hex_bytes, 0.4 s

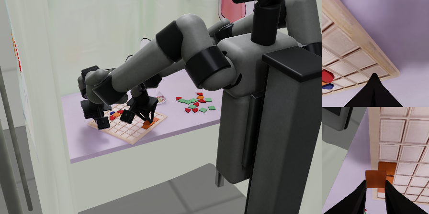R -47 822 1255, 23 96 14, -80 10 59, 24. L -249 849 1296, -14 93 33, -92 0 -39, 0. Camera 867, 0 52 85, 100 0 0

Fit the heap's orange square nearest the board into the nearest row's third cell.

86782084980D7E9819CA48007FD800800800800FFF
